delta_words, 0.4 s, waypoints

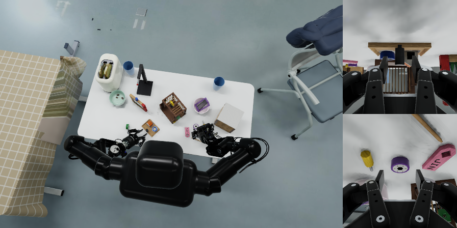R 169 1395 302, -20 82 54, -93 0 -35, 54. L -200 1402 277, 59 58 57, -69 0 72, 39. Camera 1444, -1 96 28, 100 1 0

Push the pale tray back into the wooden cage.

R right 0 open 1 L right 19 down 13 away 16 tipaway 0 close 2
